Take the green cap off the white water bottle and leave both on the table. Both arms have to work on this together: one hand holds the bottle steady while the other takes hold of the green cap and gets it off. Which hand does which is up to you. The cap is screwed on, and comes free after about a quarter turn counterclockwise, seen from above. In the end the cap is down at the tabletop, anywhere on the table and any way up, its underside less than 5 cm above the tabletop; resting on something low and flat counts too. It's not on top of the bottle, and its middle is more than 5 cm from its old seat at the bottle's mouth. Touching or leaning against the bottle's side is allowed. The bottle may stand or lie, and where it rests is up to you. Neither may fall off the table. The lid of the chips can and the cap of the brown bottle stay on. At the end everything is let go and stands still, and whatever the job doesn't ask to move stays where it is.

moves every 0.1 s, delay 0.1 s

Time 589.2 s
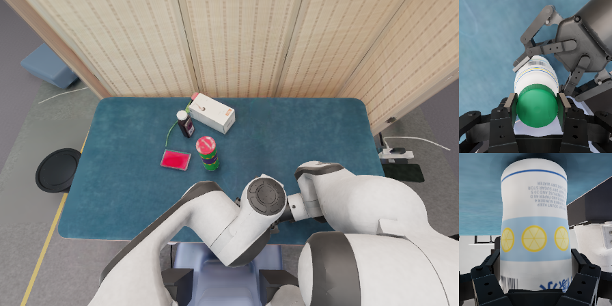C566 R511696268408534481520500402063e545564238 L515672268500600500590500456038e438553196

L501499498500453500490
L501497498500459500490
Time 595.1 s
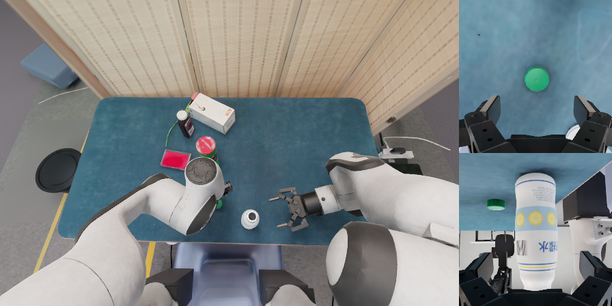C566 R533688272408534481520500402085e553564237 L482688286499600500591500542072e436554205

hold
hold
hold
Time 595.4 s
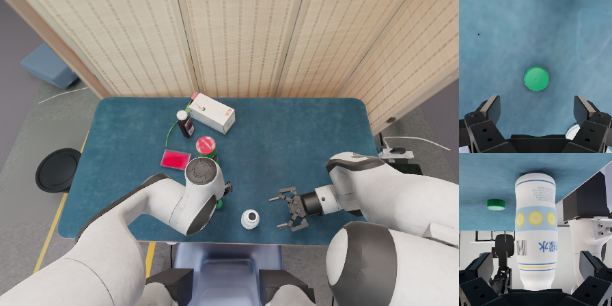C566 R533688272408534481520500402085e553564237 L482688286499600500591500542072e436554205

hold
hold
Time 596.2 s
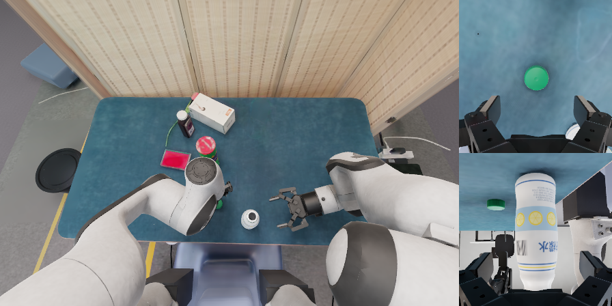C566 R533688272408534481520500402085e553564237 L482688286500600500591500542072e436554205

hold
hold
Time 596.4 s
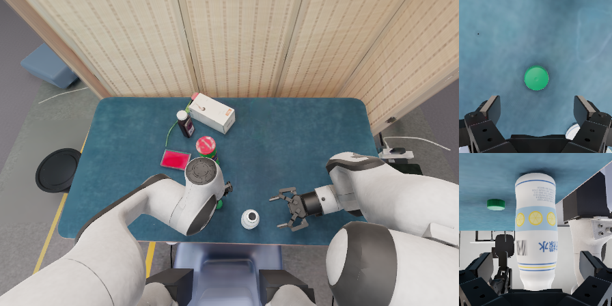C566 R533688272408534481520500402085e553564237 L482688286500600500591500542072e436554205

done
